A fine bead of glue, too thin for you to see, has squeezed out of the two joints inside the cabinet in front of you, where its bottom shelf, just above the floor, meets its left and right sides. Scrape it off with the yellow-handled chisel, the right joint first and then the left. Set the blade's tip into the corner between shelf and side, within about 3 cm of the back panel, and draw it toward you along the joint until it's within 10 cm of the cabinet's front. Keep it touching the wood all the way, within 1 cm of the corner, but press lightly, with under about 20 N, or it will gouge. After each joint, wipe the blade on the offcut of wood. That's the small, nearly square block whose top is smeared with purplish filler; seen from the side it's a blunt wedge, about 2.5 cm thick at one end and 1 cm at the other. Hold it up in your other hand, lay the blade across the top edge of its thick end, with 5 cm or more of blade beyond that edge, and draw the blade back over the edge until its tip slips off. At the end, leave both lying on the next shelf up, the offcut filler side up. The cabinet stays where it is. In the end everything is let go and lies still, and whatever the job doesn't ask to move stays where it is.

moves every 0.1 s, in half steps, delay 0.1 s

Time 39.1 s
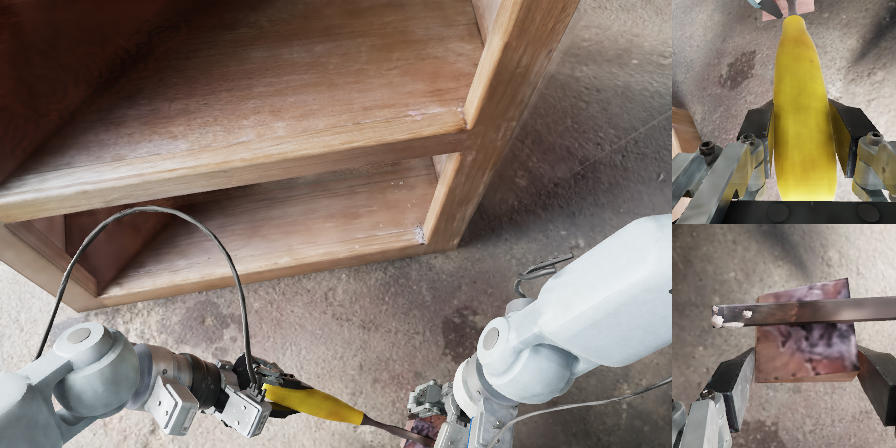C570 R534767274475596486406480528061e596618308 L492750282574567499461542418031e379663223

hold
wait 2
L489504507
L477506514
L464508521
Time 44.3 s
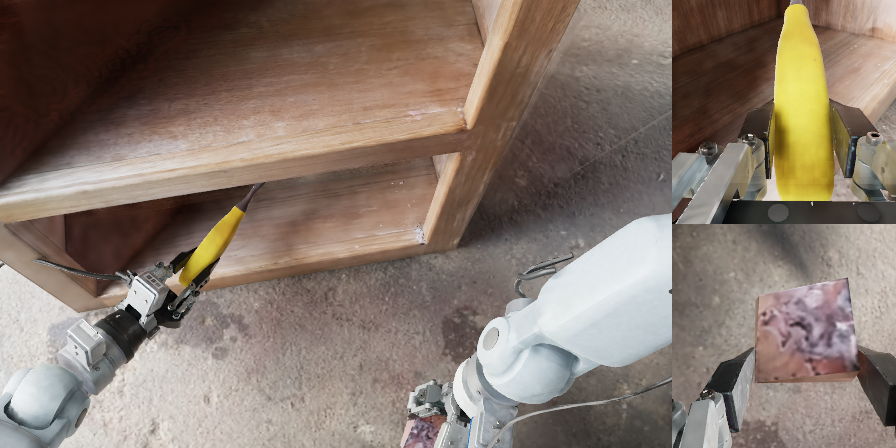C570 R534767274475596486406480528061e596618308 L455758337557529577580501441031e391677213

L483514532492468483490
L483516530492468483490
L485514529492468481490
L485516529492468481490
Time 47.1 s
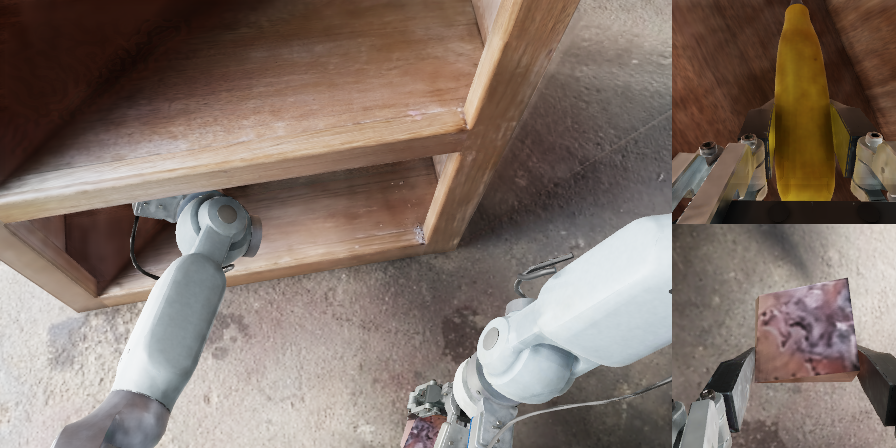C570 R534767274475596486406480528061e596618308 L432769385461562568532439573031e441696248

L482510504
L486514501500502500490
L490510499
L490508495e478494504
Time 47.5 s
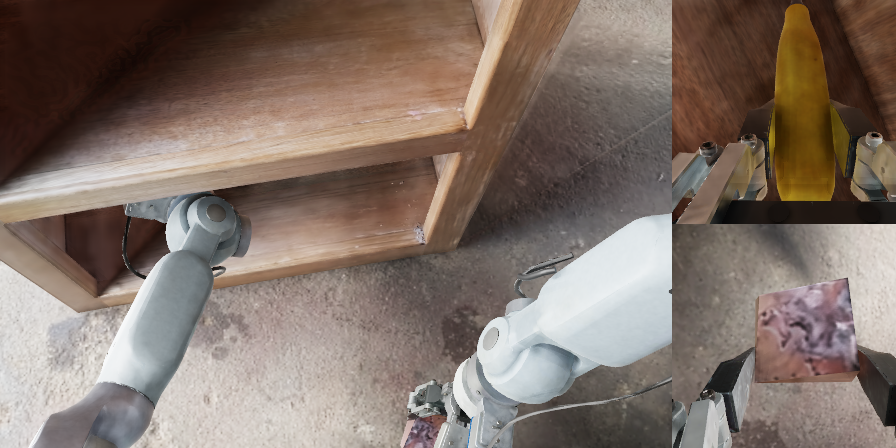C570 R534767274475596486406480528061e596618308 L429772385462562568531439573031e436695250

L491512491e474494501
L489514487
L487516485
L485516485
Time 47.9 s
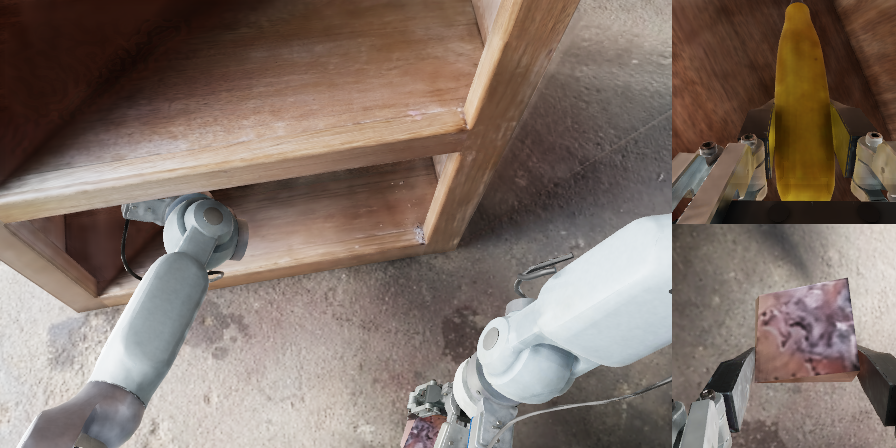C570 R534767274475596486406480528061e596618308 L428772385463562569532438572031e433694251

L487514485
L487512487
L487512487e488498499
L487512487
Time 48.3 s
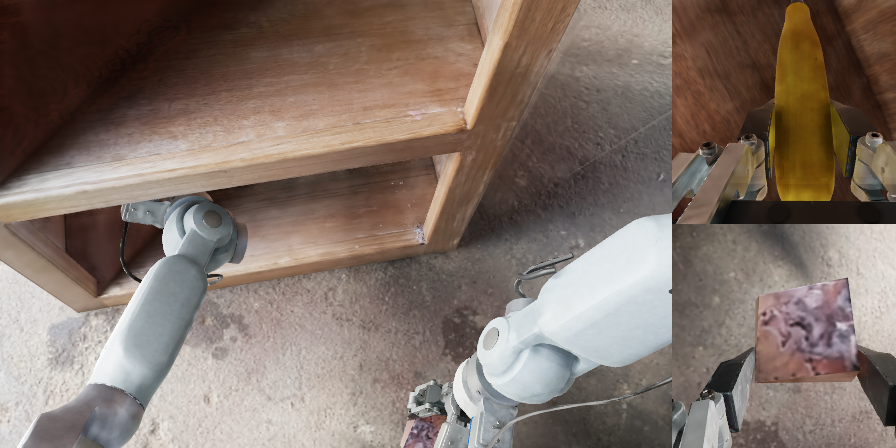C570 R534767274475596486406480528061e596618308 L428773385463561570532438572031e433694250

L489512489
L489510489
L489510489
L491508491
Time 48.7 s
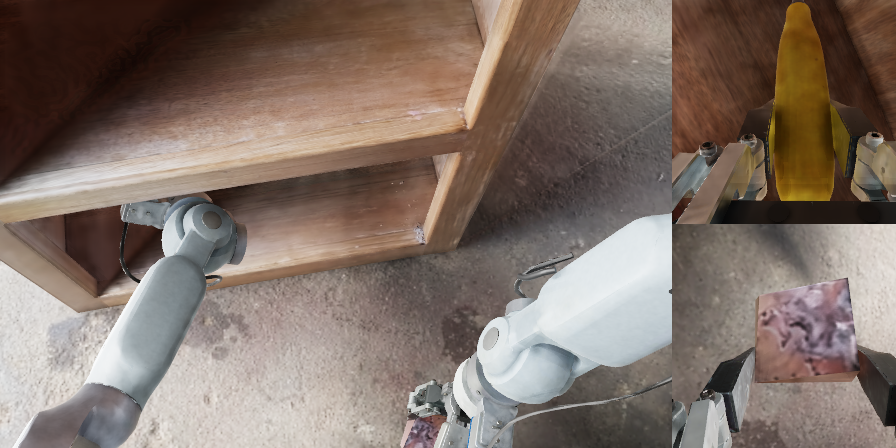C570 R534767274475596486406480528061e596618308 L428773384463561570532438572031e432694250

L493506493
L492506495
L492504495
L492502497
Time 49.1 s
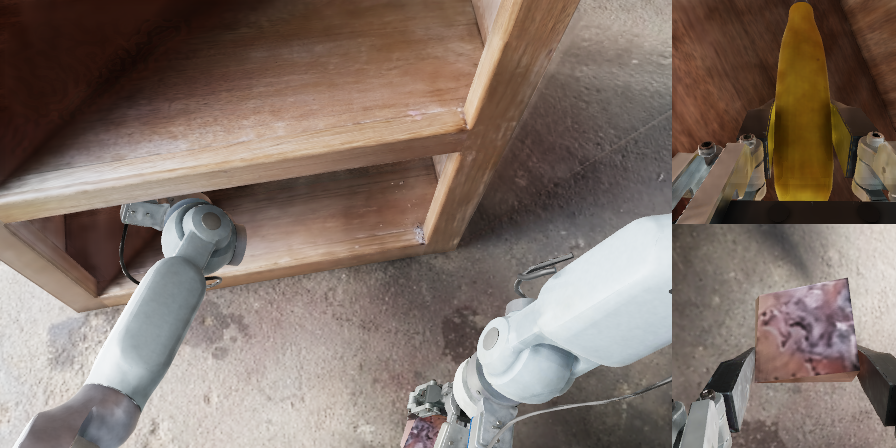C570 R534767274475596486406480528061e596618308 L428774384463562569532439572031e432694250

L494502497
L494502497
L494502497
L494502497
L494502497
L494502497
L494502497
L494502497
L494502497
L500494476498496498490
L506486454496494496490
L515484451498494496469
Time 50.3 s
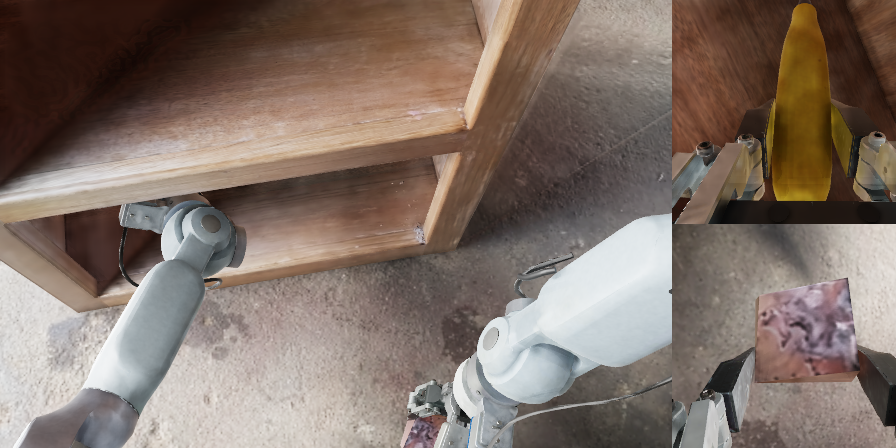C570 R534767274475596486406480528061e596618308 L427774380462563567530440574033e431694248

L522482458498494496467
L524484460498496496467
L524482462500496496467
L524482460498496496490
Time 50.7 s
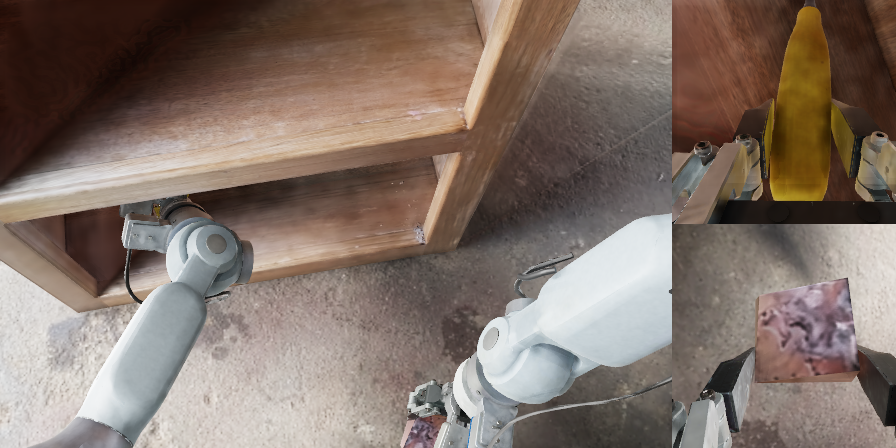C570 R534767274475596486406480528061e596618308 L429772370460566564525441577034e429696241

L524482460499496494490
L524482462501496494490
L522482460501496494490
L522482460498494496490e516510461
